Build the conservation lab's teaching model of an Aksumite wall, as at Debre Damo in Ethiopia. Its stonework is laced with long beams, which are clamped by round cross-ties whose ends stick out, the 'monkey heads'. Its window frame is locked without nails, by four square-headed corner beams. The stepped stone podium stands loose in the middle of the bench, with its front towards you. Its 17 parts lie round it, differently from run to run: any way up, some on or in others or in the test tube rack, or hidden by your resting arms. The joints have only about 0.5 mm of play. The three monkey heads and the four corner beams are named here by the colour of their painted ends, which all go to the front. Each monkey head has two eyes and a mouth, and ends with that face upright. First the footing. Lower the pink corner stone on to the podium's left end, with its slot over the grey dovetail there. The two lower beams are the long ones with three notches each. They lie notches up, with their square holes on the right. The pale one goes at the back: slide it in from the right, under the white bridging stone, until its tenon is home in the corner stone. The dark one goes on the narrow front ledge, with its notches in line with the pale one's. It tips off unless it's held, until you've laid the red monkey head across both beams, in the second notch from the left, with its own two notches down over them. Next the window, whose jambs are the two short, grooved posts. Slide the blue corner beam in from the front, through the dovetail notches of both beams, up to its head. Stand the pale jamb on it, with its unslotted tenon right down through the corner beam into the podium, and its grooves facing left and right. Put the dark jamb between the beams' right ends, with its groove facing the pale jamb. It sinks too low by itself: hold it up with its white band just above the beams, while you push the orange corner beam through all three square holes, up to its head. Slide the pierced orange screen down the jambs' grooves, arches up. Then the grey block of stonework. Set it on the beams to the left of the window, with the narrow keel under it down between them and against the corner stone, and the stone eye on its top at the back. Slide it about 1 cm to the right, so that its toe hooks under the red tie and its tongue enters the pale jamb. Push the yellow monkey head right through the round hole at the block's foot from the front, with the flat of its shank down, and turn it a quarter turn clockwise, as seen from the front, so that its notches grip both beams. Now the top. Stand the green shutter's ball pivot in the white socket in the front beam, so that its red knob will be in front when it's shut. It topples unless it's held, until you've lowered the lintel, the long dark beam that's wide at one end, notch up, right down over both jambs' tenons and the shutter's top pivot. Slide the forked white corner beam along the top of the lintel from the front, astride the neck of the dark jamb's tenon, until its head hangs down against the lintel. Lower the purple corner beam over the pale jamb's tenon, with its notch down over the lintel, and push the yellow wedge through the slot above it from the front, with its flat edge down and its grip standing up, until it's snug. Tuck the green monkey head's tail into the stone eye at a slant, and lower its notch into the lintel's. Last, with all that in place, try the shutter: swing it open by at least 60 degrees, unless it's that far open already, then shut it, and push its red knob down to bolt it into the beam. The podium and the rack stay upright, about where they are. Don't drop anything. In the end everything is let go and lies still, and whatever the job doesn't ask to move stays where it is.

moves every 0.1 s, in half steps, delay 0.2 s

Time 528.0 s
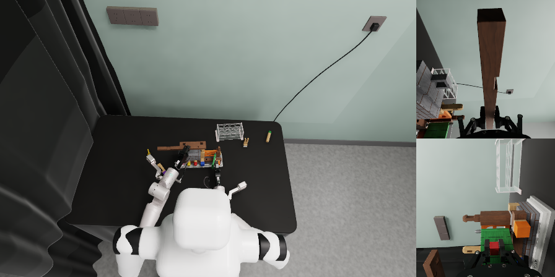C557 R522799405491500600500600500014e587785289 L486766410544499590500400499014e432786276

L563518519
L560516519e514506537
L556514517e505504539
L541510513
